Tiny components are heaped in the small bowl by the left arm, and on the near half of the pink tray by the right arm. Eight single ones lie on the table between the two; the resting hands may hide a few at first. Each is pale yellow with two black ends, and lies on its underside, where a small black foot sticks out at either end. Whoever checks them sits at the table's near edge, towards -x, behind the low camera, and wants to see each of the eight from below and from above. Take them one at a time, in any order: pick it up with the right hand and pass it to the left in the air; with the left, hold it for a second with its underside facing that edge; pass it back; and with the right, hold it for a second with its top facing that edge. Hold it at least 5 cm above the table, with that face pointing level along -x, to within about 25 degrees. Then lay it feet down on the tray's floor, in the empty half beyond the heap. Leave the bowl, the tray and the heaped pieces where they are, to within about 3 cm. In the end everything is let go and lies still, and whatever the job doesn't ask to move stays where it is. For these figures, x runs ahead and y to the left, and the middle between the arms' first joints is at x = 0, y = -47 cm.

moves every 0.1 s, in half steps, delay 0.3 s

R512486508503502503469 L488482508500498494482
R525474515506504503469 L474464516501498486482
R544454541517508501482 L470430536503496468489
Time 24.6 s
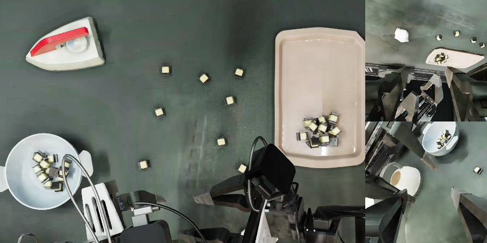C586 R503673230411545506536561570061 L496675227569571515476503597061

R558446563528512496500 L472408555505492455500
R561456575535512487500 L479404566506492448500
R556466573535512482500 L482408563508494447500
R554478565534506475500 L482410557511496447500
R548480559532500470500 L481412556511496447500
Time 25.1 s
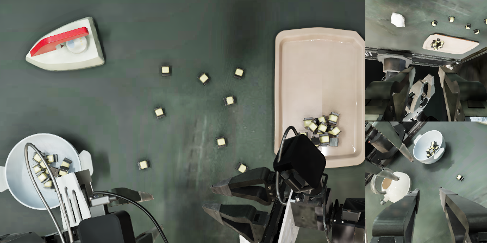C586 R511667238412546516540551576031 L492666232580558517475506597043

R545476546527494470500 L475412550514498447500
R542474537518490470500 L470412547515498448500
R539472521514486471500 L462410538516498450500
R535472511510480472500 L456412532516500450500
R528470498509476478500 L449416525518500451500
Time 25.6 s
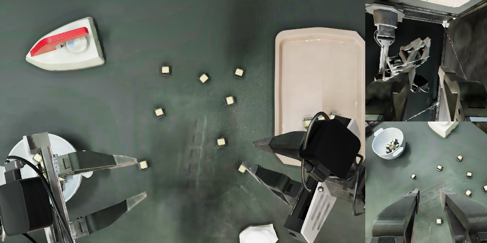C586 R524665251425559530548517586031 L488648243595522522476508597043

R524470494506474480500 L445422520519500453500
R515468489505476487500 L449434512517502460500
R510470488503478492500 L452444506516502467500
R505472490502484496500 L462460503512500475500
R502472493501488499500 L470470503508500482500
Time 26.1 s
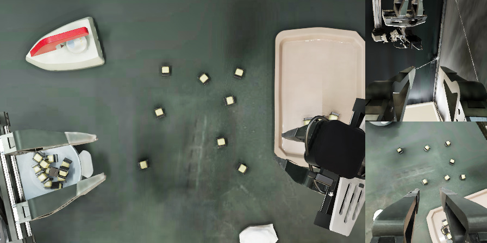C586 R533663252436573524533498594031 L479630249596484521479504598043

R496476496500494503500 L483484505503500489500
R493480498 L490494507
R491482502 L495498507
R491482502 L497500506
R491482502 L498500507
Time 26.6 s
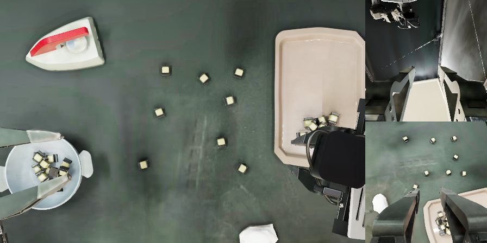C586 R535661250438576518522496597031 L472623249593468517481499598043

R493482501 L498500507
R494486500 L498500507
R496492501 L498500504
R497496500
hold
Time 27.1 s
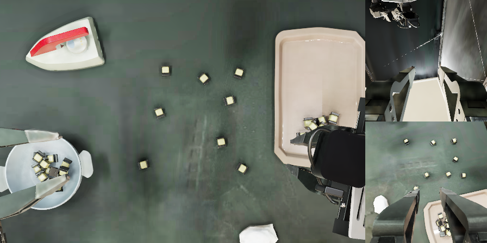C586 R534659250437575518522496597031 L472623249593467518481499598043

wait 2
R493522501497518497500
R484546501495534494500
R471580495492552488500
R468608492491562484500
R468620492494566481500
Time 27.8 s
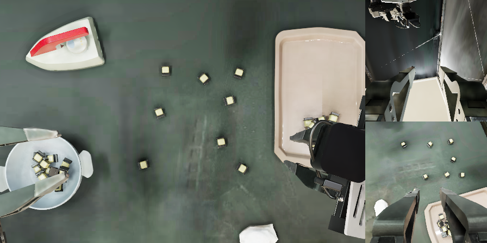C586 R533660251438575522531498595031 L472623249593467518481499598043

R469616496495566480500
R467608500497566481500
R467604500495568483500
R472590499496560484500
R475578499495552486500
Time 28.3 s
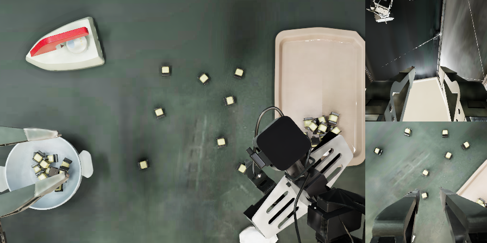C586 R526682250463584540577504563031 L472623249593467518481499598043

R480556499496538490500
R487542498498530491500
R494520497500516494500
R499506496
R499498496
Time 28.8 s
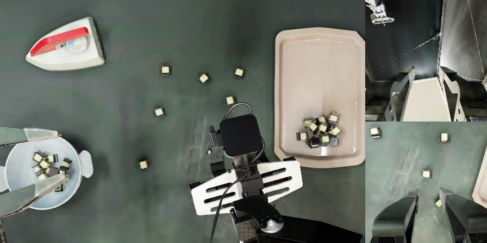C586 R520700250490589545597499525031 L472623249593467518481499598043

R500496497
R502496496
R502496496
R500496497
R500496500
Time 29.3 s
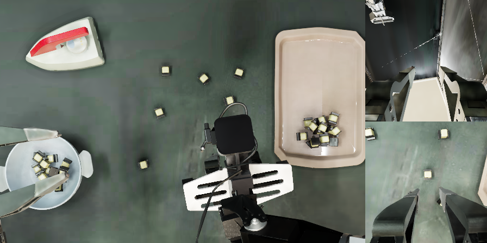C586 R519703249494589545598497519031 L472623249593467518481499598043

R501496501
hold
hold
R501516510
R498536518
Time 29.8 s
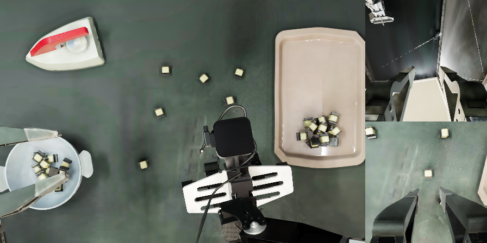C586 R519702249494589546598497520031 L472623249593467518481499598043

R500554527
R504564534499504499500
R506554530
R508544523
R509528513
R510518507
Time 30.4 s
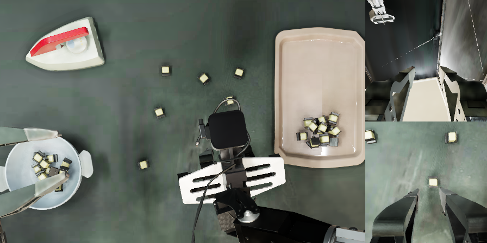C586 R517709253492588546598499520031 L472623249593467518481499598043

R511514506
R510512505
R510512505
R510510505
R508506503
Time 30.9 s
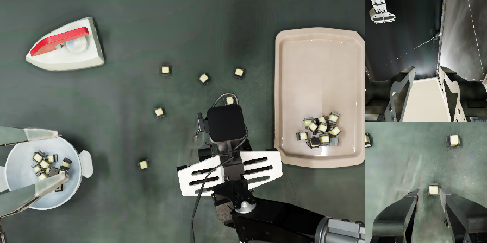C586 R516712254492588546598499520031 L472623249593467518481499598043

R504504502
hold
hold
hold
hold
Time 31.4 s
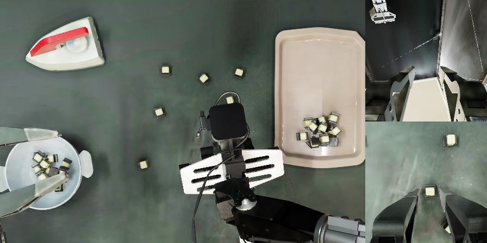C586 R518713255493589546598498520031 L472623249593467518481499598043

R500500500500500500469
R500500500500500500469
R500500500500500500483
R500500500500500500488
R500500500500500500488
R500500500500500500488
R500478500
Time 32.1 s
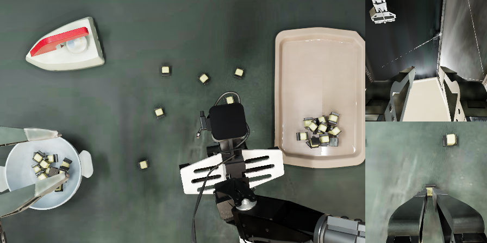C586 R518713255493589546598498520012 L472623249593467518481499598043

R500458500
R495412507490500498490
R485374514479498501490
R479350527465500500490
R477346532455500498490
R479342530457502501490
R481338523464502503490
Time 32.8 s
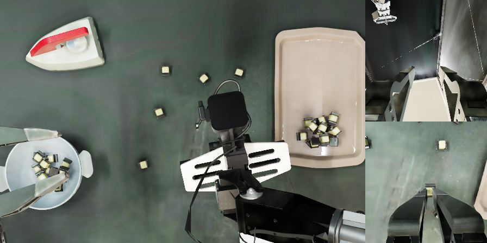C586 R519701256497593538597494522012 L472623249593467518481499598043

R482344513473500503490
R483350508477498502490
R486376508480496502490 L522526507490500498500
R490396509483496502490 L542550516480498496500
R491422508489498502490 L573582517471500495500
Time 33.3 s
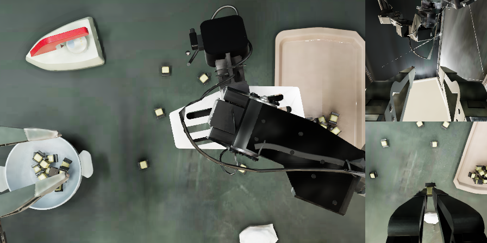C586 R517670262502599511598496522012 L472623249593467518481499598043

R491440505491498502490 L591602519464502490500
R493462501 L601604524461502487500
R494476500 L601602527462500489500
R494484500 L590588521465500489500
R493486498 L579574517471500489500
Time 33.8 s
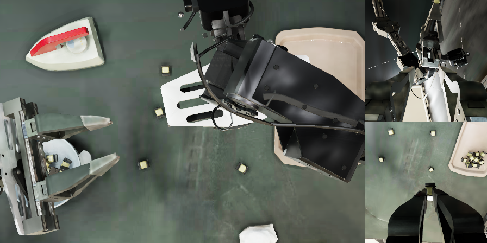C586 R516654263504600500597496522012 L485640254592470526480521596043

R493486501503498506490 L559548508481500491500
R494490500 L545530505486500491500
R497492500 L528508498493502493500
R500492500 L516492494
R500494500 L507482490
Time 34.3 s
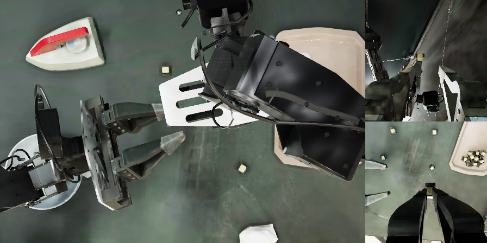C586 R516652263503600500597497523012 L501660260590473535480545587043

R500496500 L505482490
R500496500 L505482490
R500496500 L505482490
R500496500 L505484490
R503496500 L502486493
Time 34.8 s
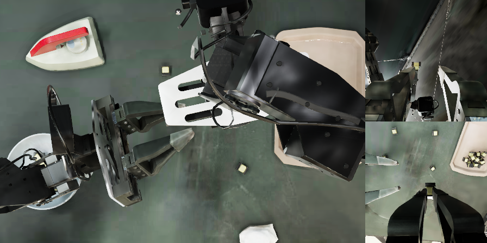C586 R515652263502600500597498523012 L503662261589473536480548586043

R503496500 L500488497
L499488499
L499492499
L499494499
hold
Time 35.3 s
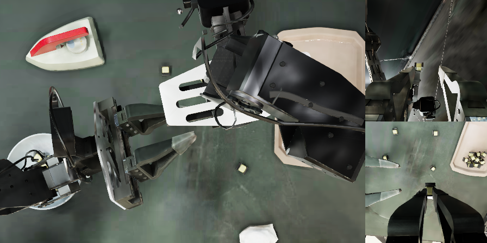C586 R515651263501600500597499523012 L504661259589472535481547586043

hold
hold
hold
hold
hold
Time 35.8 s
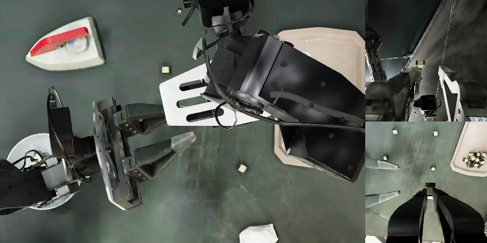C586 R515651263501600500597499523012 L504660259589471535482547586043

L521490508
L542476516
L557466518
L561462520
L552472515
L539482513
L524496508
L514508503
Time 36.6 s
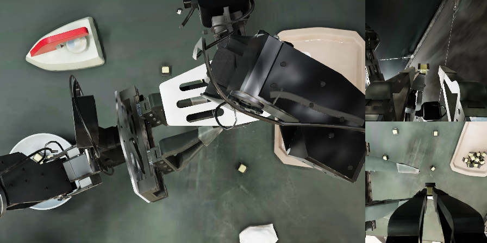C586 R516651263501600500597499523012 L513654262589471534482547587043

L508512500
L507512502
L507512502
L507512502
L504508502
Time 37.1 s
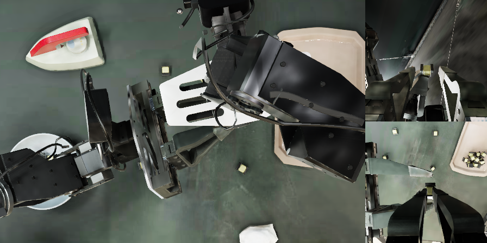C586 R516651263502600500597498523012 L516651263589470534482547587043

L503504500
hold
hold
hold
hold
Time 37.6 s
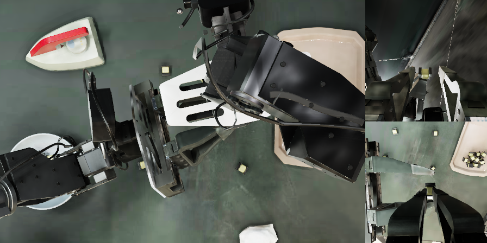C586 R516651263502600500597498523012 L517652264589471534482547586043

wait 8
L500500500501500501466
L500500500501500501466
L499500501501500501479
L497500503500498500492
L497500503500498500492
L499500501500500500492
hold
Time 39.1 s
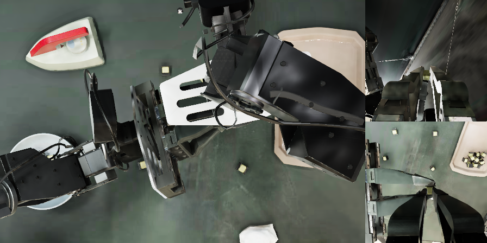C586 R516651263502600500597498523012 L517652263590471534482547587017

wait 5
R499500499500500500519
R499500499500500500519
R499500499500500500514
hold
hold
hold
hold
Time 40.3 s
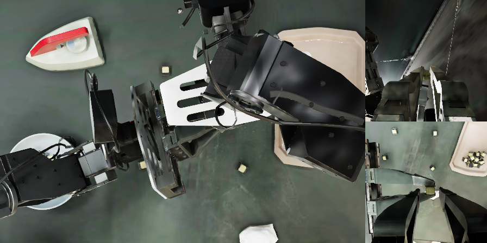C586 R516651263502600500597498523029 L517653263590471534482546587017

L500520489494500500490
L502542479492500500490
L498546480462506497490
L494542481435512494490
L489530491421514494490
L485512495418514491490
L485504498421514491490
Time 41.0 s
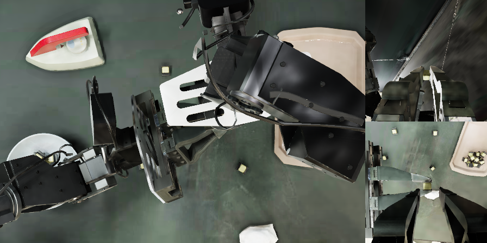C586 R516651263502600500597498523029 L516658261590475537484559579017

L483504499422512493490
L484502504432510492490
L484502506441508495490
L487502507458506495490
L490498507470504497490
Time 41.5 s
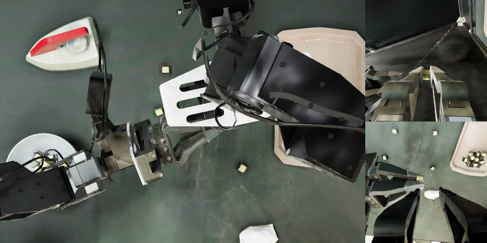C586 R516651263502600500597498524029 L514662259593494537496596528017

L494498503485502498490
L496494504
L498494504
L497492506
L497494506
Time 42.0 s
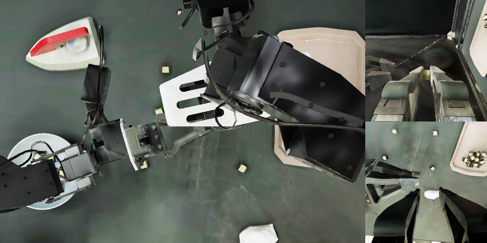C586 R516651263502600500597498524029 L512663260594501534498600500017

L497492506
L498494504
L500496503
hold
hold
hold
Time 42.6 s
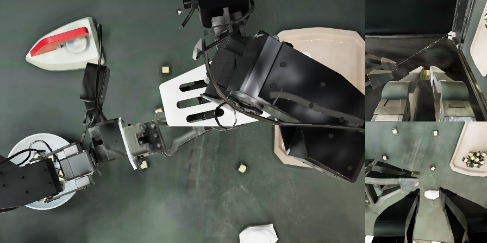C586 R516651263502600500597498524029 L512663260594501534499600500017

hold
hold
hold
hold
hold
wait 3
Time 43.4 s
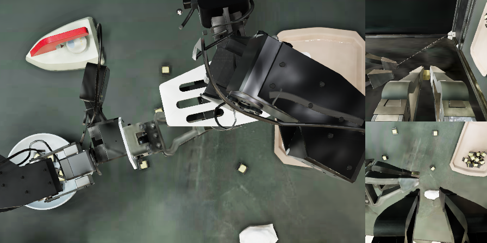C586 R516651263502600500597498524029 L512663260594501534499600500017

hold
hold
hold
hold
L500498503518500502490
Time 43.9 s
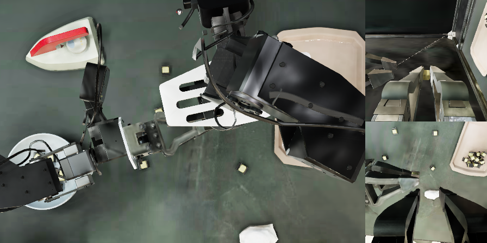C586 R516651263502600500597498523029 L512663260594501534499600500017

L503498506539498504490
L504498510561496507490
L507506513570496509490
L508506514576496509490
L509504513579496509490
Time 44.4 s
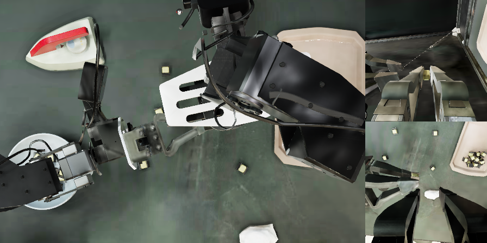C586 R516651263502600500597498523029 L512661261594497534498599516017

L509504513579496509490
L509506513579494509490
L509504513579494509490
L509506510579496509490
L509506510577496510490
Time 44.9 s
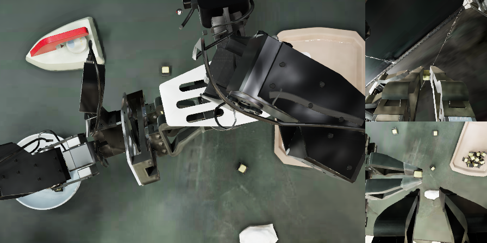C586 R516651263502600500597498523029 L513660263594482531491571569017

L509506510577496510490
L509506510579496509490
L511506512579496509490
L509506510577496510490
L509500510577496510490
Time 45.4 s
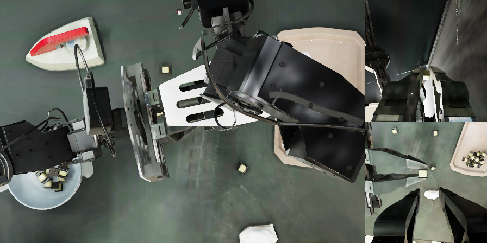C586 R516651263502600500597498523029 L514659266594472519484515598017

L508490500559498508490
L509480492541500506490
L509474486520500504490
L506464486507500499490
L505462485
